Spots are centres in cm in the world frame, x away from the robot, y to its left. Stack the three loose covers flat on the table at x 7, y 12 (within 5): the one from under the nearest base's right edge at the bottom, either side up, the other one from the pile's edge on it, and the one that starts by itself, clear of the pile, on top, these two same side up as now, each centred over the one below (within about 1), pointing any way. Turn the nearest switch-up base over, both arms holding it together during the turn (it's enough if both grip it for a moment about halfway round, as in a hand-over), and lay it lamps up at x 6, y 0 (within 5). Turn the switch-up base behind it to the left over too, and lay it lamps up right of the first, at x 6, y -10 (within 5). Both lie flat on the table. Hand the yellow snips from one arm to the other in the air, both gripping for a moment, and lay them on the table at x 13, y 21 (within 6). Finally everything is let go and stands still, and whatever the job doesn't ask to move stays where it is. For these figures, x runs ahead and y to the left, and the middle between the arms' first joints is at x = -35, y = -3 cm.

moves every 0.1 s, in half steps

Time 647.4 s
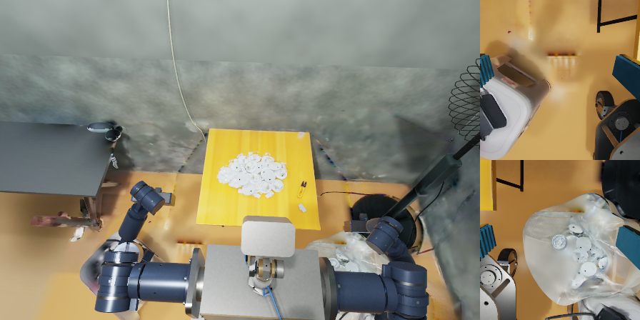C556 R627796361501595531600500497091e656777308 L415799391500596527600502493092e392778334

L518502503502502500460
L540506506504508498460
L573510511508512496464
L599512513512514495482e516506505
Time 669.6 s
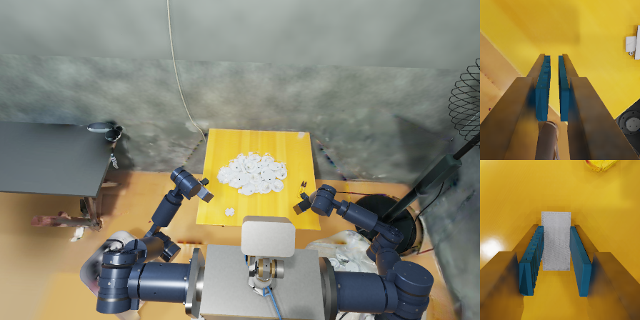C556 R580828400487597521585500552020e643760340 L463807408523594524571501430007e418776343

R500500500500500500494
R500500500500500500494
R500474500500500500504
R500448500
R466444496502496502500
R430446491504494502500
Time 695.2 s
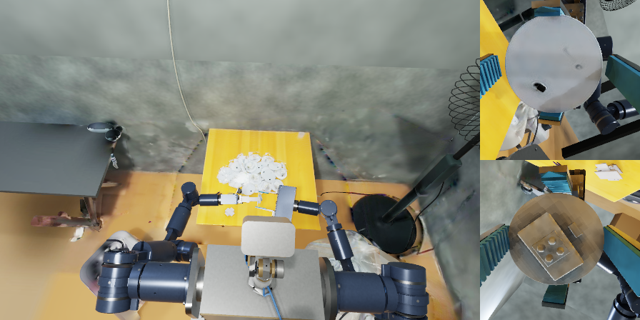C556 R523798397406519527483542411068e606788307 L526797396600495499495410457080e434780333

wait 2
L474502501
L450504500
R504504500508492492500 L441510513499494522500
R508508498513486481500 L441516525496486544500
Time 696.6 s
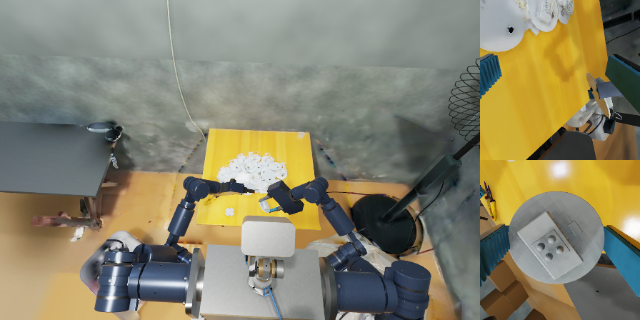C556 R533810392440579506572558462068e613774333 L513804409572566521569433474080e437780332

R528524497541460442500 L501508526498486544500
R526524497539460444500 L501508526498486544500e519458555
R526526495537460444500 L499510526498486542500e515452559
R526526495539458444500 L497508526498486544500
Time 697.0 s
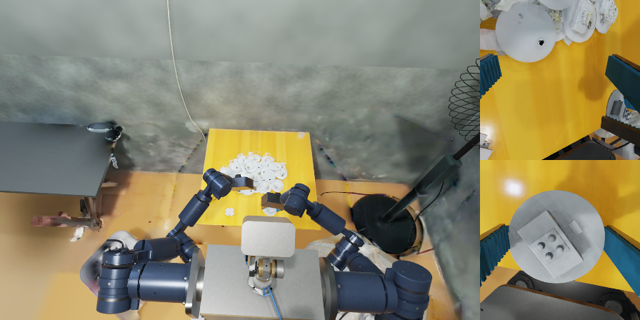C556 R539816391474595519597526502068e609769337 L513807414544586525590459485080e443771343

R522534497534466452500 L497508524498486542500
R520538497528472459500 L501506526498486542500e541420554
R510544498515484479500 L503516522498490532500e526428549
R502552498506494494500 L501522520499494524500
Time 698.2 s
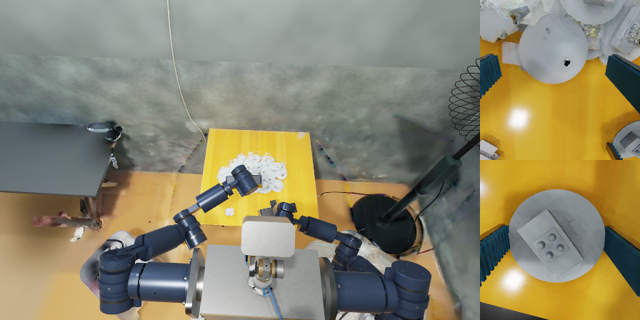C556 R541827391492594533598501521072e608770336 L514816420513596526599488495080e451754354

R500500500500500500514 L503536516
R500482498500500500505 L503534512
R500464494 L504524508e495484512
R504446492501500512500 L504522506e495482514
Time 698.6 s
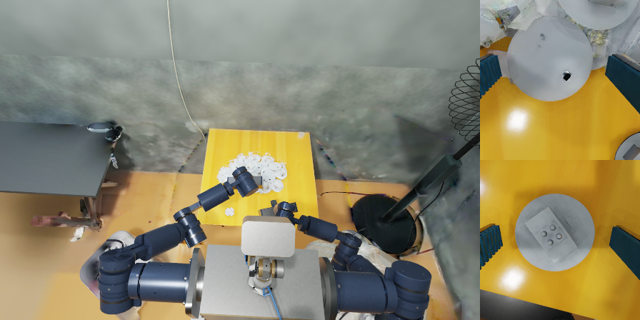C556 R542822390491594533598502522082e609770336 L515822422514596526599487495080e451753355

R510434492501500524500 L500522508
R514448493501502526500 L500510504
R514464495501502528500
R510484498499500516500
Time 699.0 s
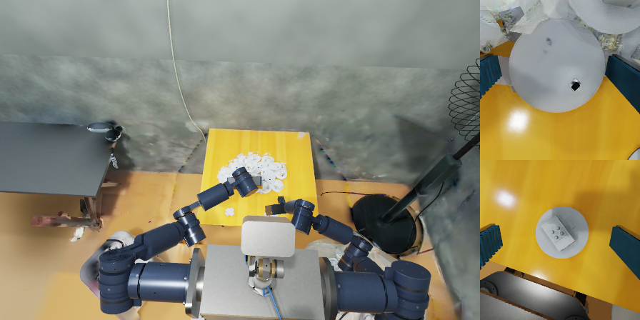C556 R544812389474590534596520521082e618772334 L514824423513596526599488495080e451752356

R504498500
hold
hold
hold
L502500500498500500494
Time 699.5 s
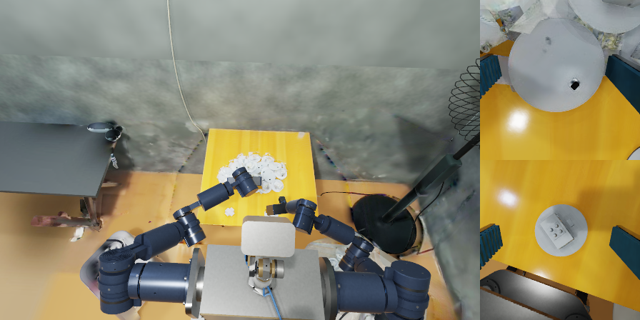C556 R544812389473590533596521521082e619773333 L514824423513596526599488495078e451752356

L502500500498500500494
L500500500500500500488
L500502500500500500488
L500500500500500500488
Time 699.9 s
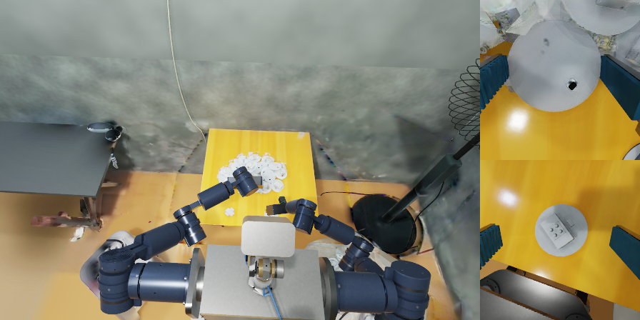C556 R544812389473590533596521521082e619773333 L515824423513596526599488495068e452751356

L500500500500500500494
L498500500500500500488
L500500500500500500494
L500500500500500500494
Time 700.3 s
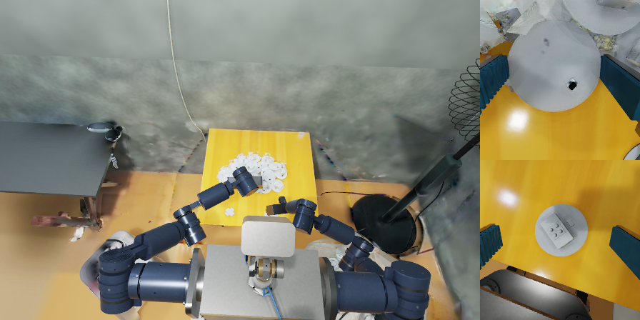C556 R544812389473590533596521521082e619773333 L515824423513596526599488495068e451751356

R500496500494506508500 L500496494500500500494
R498494500487512517500 L501490488500500500504
R496488500475520529500 L499484486
R494484500468526538500 L499480486
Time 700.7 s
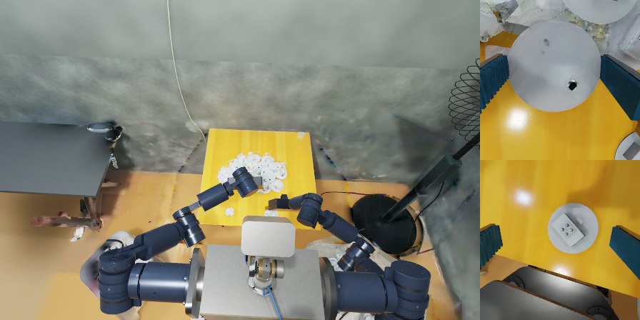C556 R543809389462589525592538507082e621774332 L515821421514596526599487495068e450753356

R494482502462532544500 L499466480
R492478502458534550500 L497454474500500496500
R492478502458534552500 L506454468505508470500e427566485
R492478502456536550500 L514460461509516445500
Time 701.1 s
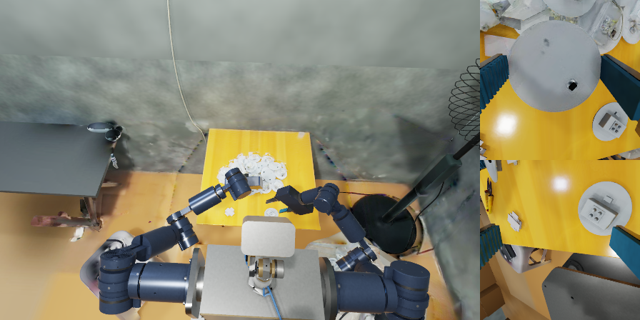C556 R542804390435575513570565469082e623778327 L517811415530591528595472490068e441762353

R492478502456536550500 L512474459509518435500
R492478502458534550500 L516480463509518432500
R494478502458534550500 L516480463509520432500
R494476504456534550500 L516480463509518432500
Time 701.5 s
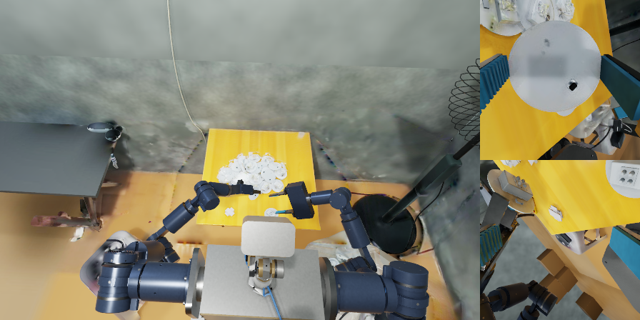C556 R541799391414550512531568434082e622784318 L521805407574562526567431472068e420780339

R492476504456534550500 L516478465509518432500
R492478504458534550500 L516476465509518432500
R494482502462532546500 L514476467507516434500e486516465
R496482502466530542500 L513478471503514440500e533514472
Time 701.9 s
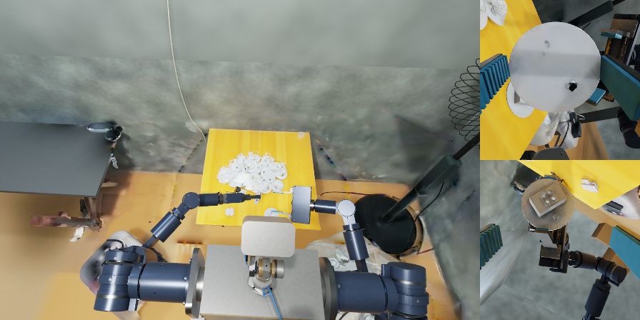C556 R539795392406523524489548413082e617789307 L524801400597519516524412458067e411785329

R498490502481516523500 L511476481500508458500
R478502505496502504500 L507478488498506468500
R459508512 L507486484503510470500
R472506507 L506490490501506482500
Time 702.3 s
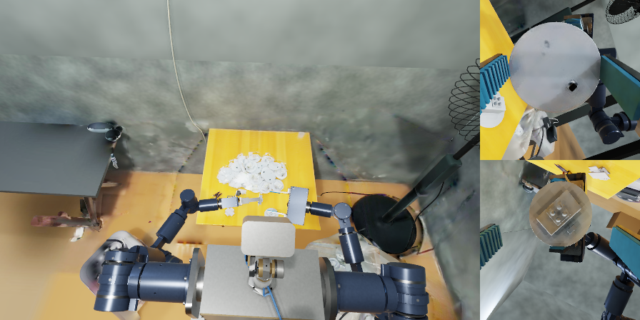C556 R534795393405518526483542411082e613790304 L526798396599495510500410457067e419785328

R492500502 L504492500
hold
hold
hold
R484508505
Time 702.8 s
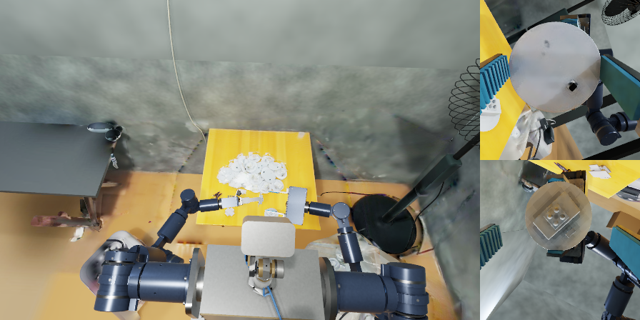C556 R533795394405518527483542411082e612789305 L526797396599494510499410457067e420785329

R466514510
R464512510
R468510510
R472506507
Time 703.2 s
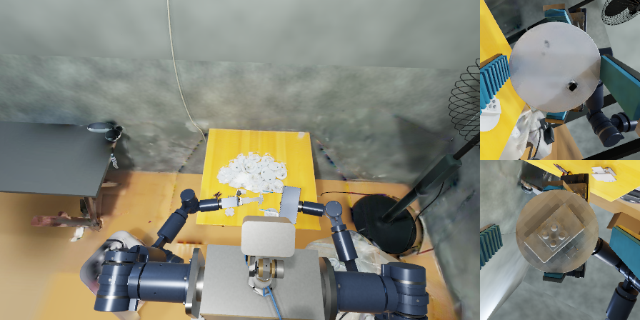C556 R527798396405518527483542411082e609789306 L526797396599494510499410457067e420785329

R474504507
R486502503
hold
hold
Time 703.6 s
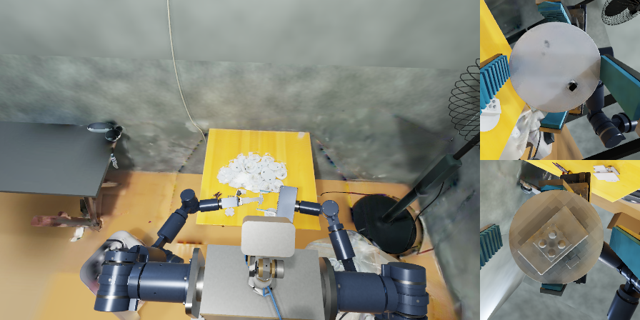C556 R524799396405518527483542411082e607788307 L526797396599494510499410457067e420785329

hold
R500500500500500500494
R500500500500500500494
R500500500500500500488
R500500500500500500488
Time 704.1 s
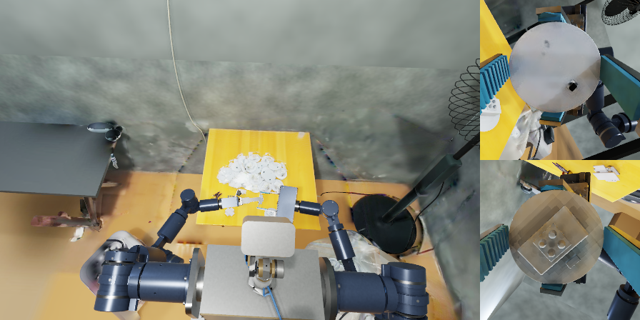C556 R524799396405518527483542411068e607788307 L526797396599494510499410457067e420785329

R500500500500500500488
R500500500500500500488
R500500500500500500488
R500500500500500500494
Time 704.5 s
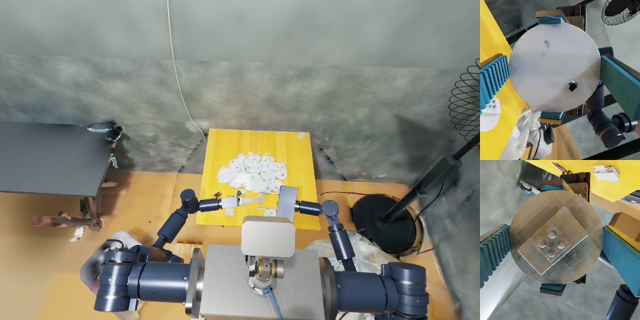C556 R524799396405518527483542411066e607788307 L526797396599494510499410457067e420785329

R500500500500500500494
R500500500500500500494
R500500502500500500504
hold
hold
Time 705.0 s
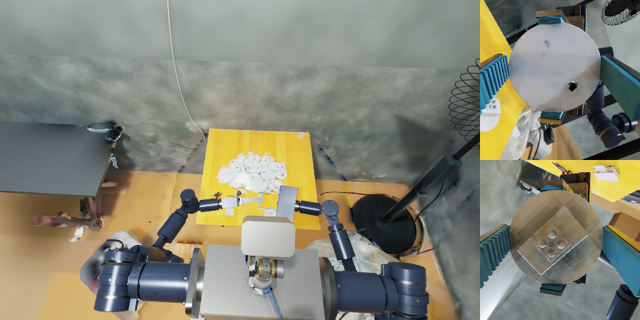C556 R524799396405518527483542411066e607788307 L526797396599494510499410457067e420785329

L498500500500500500514
L500500500500500500513
hold
hold
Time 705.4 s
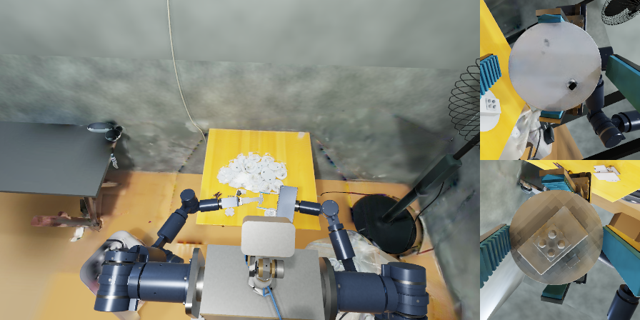C556 R524799396405518527483542411066e607788307 L526797396599494510499410457080e419785328

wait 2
L474502497
L448502494
R498504498506494492500 L415504490507500512500
R496510496511488481500 L393502487515502521500
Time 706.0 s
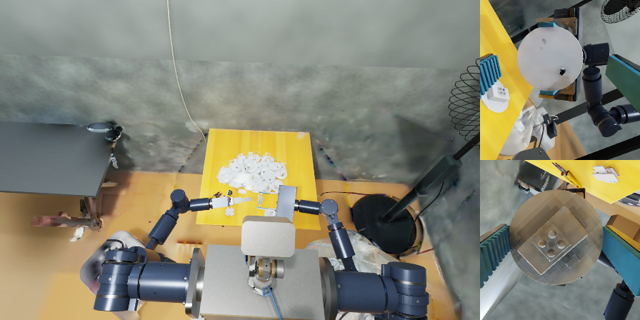C556 R523799396405521524488545412066e608787310 L513796396599498510502412453080e409786326

R494516496522476467500 L381498486530506541500
R492520494532468454500 L379490486539508556500
R492520496538464448500 L379488486543506560500e386460497
R490524494539460444500 L375486486545508562500e398454497
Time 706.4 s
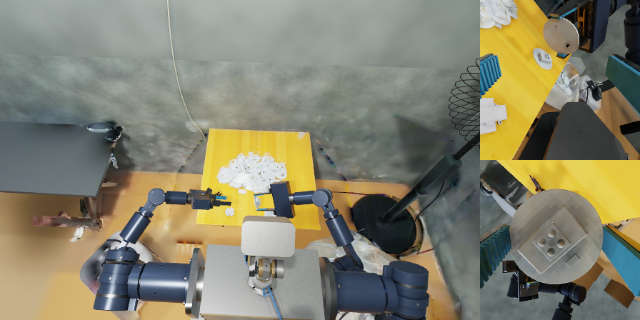C556 R521804394414549510527563427066e609781322 L487794392593535509531435430080e384779324

R492524496539460444500 L375486488545508562500
R492524496539460444500 L375486488545508562500
R490522496537460444500 L377488490541508560500
R490522496539460444500 L383484490541508558500
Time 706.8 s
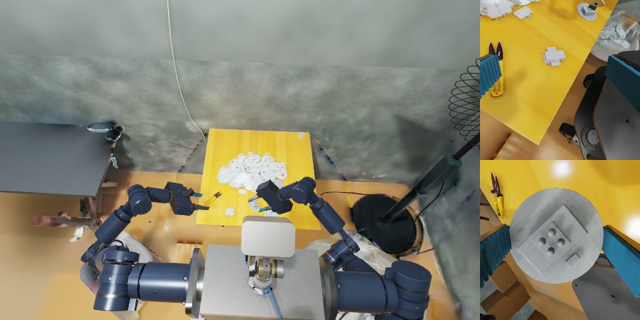C556 R519810393439579506572558461066e604771335 L461791389570568521546479414080e367767324

R492522498541460444500 L410488492532506545500
R492524498539460444500 L434492495524504533500
R490526498539460444500 L464496498513500517500e490492494
R490528498539460444500 L490500500e502504498
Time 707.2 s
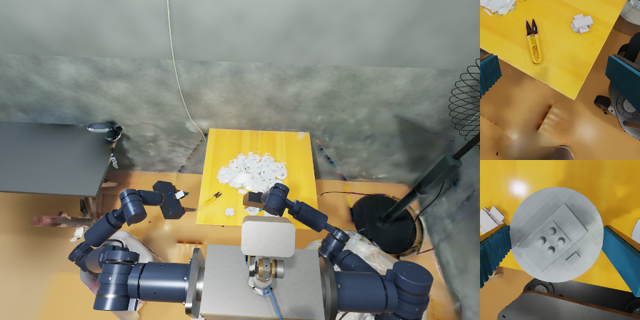C556 R517816392473594519596527501066e593762339 L450789388556577530546502411080e360761323

R490532496534464450500
R490534496528470459500
R494542498517484477500e478490495
R498550500506494494500e498500498
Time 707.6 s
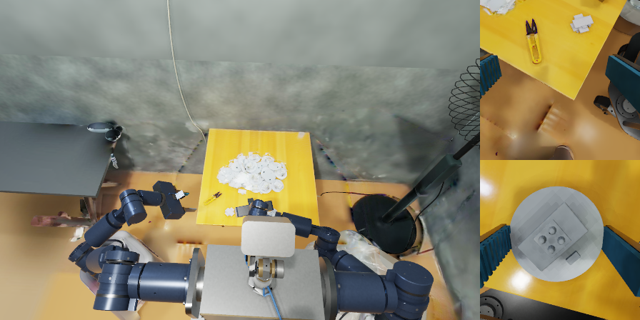C556 R515824392491594532598501521066e584758338 L450789388556577530546502411080e360761323

R502534502
R500514498
R500504498
hold
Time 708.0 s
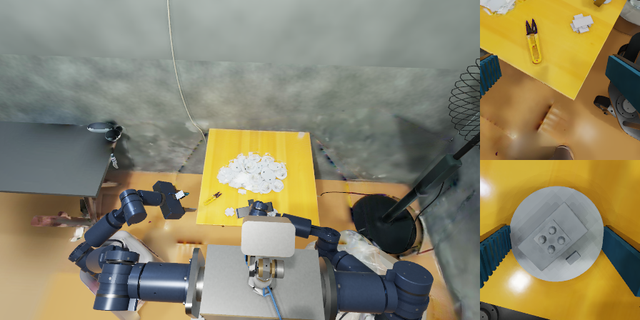C556 R516827392492594533598501522066e585759338 L450789388556577530546502411080e360761323

hold
hold
R500502500500500500518
R500502500500500500518
R500500500500500500506
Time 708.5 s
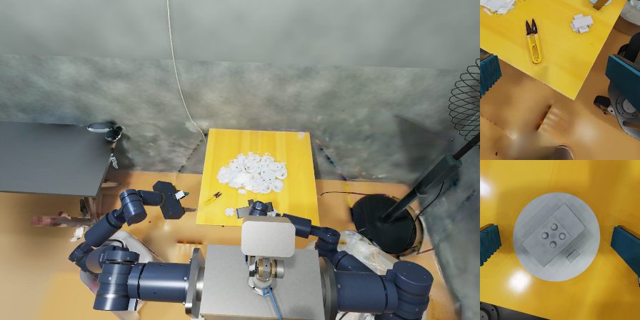C556 R516827392492594533598501522084e585759338 L450789388556577530546501411080e361761323

hold
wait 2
R502474496
R502448492
R535434484498500498500
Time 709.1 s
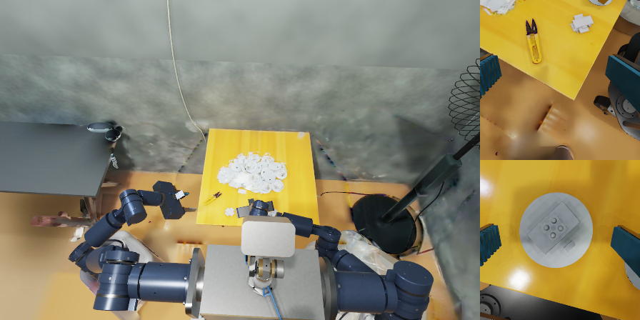C556 R517821390492594532597501522084e587758339 L450789388556577530546502411080e361761323

R571430477
R599444475496502498500
R611454473494500500500
R619460472492502498500
